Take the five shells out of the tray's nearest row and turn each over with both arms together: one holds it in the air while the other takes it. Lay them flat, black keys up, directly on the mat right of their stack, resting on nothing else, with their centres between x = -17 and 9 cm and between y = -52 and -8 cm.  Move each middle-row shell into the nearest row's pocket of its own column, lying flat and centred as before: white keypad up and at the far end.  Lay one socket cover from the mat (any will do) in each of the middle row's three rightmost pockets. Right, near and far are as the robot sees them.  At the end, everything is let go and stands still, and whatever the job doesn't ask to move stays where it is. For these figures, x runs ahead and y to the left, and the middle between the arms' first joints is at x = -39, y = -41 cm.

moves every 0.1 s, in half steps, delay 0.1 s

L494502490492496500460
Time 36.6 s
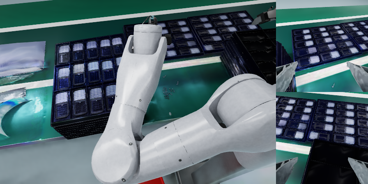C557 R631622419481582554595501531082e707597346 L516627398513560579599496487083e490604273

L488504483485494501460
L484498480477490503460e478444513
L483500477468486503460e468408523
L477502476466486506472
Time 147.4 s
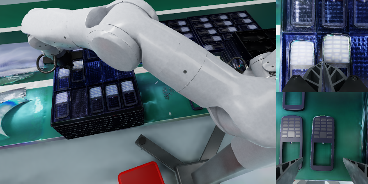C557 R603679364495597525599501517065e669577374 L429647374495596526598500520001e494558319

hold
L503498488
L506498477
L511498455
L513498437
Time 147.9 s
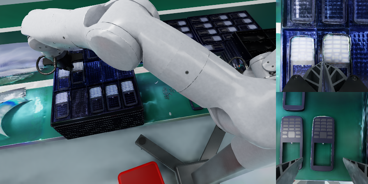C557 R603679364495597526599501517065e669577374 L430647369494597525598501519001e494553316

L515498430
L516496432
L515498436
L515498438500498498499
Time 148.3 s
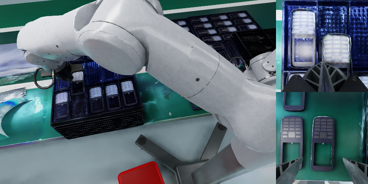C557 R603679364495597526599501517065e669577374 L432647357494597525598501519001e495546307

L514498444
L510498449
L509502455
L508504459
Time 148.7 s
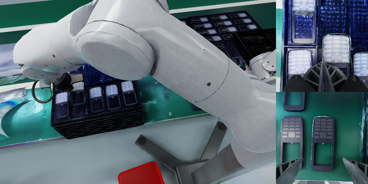C557 R603679364495597526599501517065e669577374 L435647344495597525598500520001e496541301

L508510469
L505516479
L505520489
L503522497
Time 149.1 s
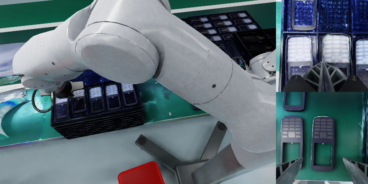C557 R603679364495597526599501517065e669577374 L436649339495597525598500520001e496540298

L502516499
L502512500
L500506500500500500514
L500504500500500500508
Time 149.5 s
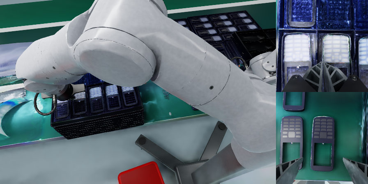C557 R603679364495597526599501517065e669577374 L436651339495597525598500520003e495541298

hold
hold
L500498500
L500492500
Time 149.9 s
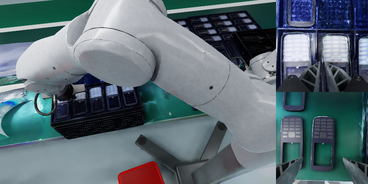C557 R603679364495597526599501517065e669577374 L436652339495597525598500520008e495541298

L500482500
L502474500
L500476500
L500482500
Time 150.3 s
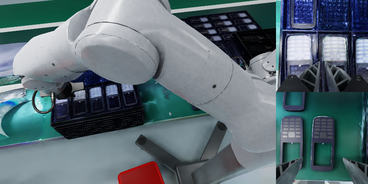C557 R603679364495597526599501517065e669577374 L436648339495597525598500520008e496540298

L502490500
L502496500
hold
hold
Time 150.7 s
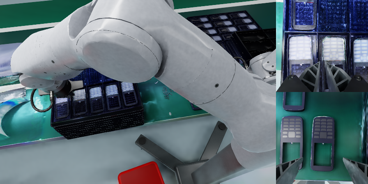C557 R603679364495597526599501517065e669578374 L436647339495597525598500520008e497539298

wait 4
R486500497497498503500e498506501
R449500488492494515500e500520500
R401496476486488532500e500540500
R360484464480484547500e503556497
R335464458476482556500e506572493
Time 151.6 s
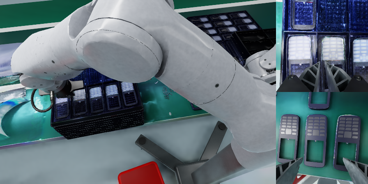C557 R588677361477596518596519523065e669582374 L436646339495597525598500520008e497539298

R325440458472482565500e507584487
R331416465471484571500e511590478
R354396481470488573500e515592471
R381380500468492573500e517592463
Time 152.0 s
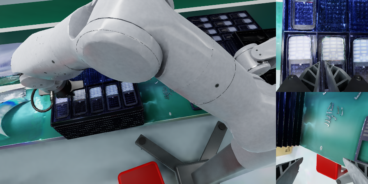C557 R548658352428569491565571527065e671600370 L436647339495597525598500520008e497539298

R414378523469498569500e517588457
R451384542470502565500e520580453
R483400553474504557500e520570451
R506422561478506548500e518560453
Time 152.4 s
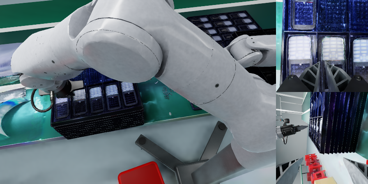C557 R536634357406529480527596513065e674614363 L436647339495597525598500520008e497539298

R519442556480506538500e515548456
R522464544485506527500e512536466
R516484527490504516500e509520480
R508498510497502505500e504508491
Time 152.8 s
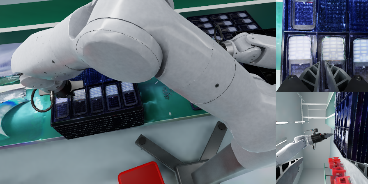C557 R538621367402501481501600501065e677623356 L436647339495597525598500520008e497539298

R503504503
hold
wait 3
L494500501
L488500499
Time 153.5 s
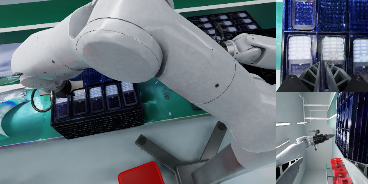C557 R539622368402500482500600500065e677623355 L436646339495597525598500520008e497539298

L486502499500498500500
L486504499
L492502500
L492502498
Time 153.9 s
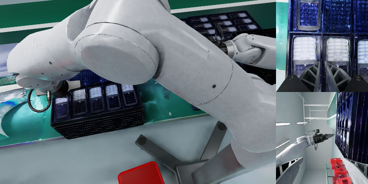C557 R539622368402500482500600500065e677624355 L434646339494597525598500521008e496540298

L490502498500498500500
L490502498
L492502500
L490502500
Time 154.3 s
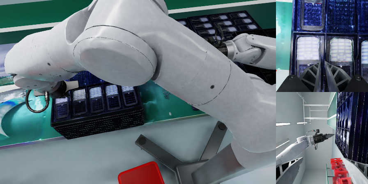C557 R539622368402500482500600500065e677624355 L432646339494597525597500522008e495541298

L492502500
L496502499
hold
hold
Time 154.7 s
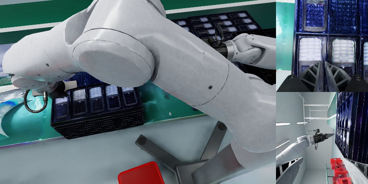C557 R539622368402500482500600500065e677624355 L431647339494597525597500522008e495542298

L502510499
L502518499
L504522499
L504524499
L502520500
